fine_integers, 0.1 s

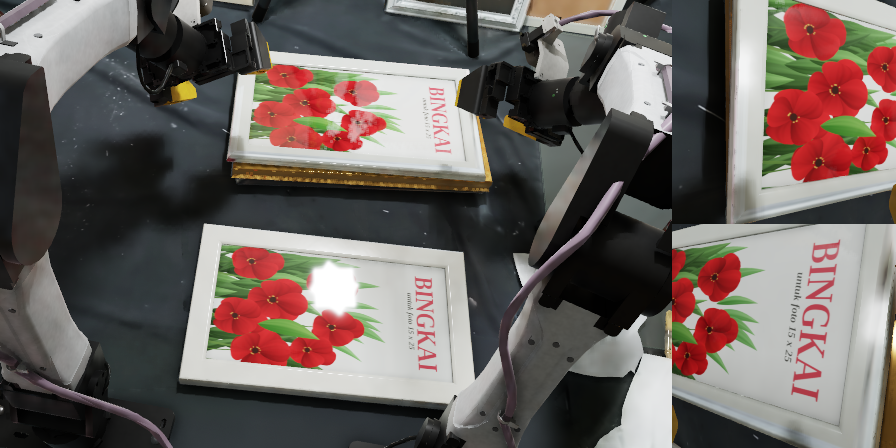R 456 -215 144, 41 56 -72, 26 -83 -50, 94. L 420 134 150, 44 -36 -82, 18 -86 48, 94. Camera -116 -25 730, 52 -2 -86, 14 -98 11
45596,-21525,14429,-24726,-1800,-6423,9400,41986,13433,14992,26034,3967,5570,9400

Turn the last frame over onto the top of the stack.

39517,-21950,16554,-25137,-2049,-6437,9400,36050,11808,17084,25899,2611,5662,9400
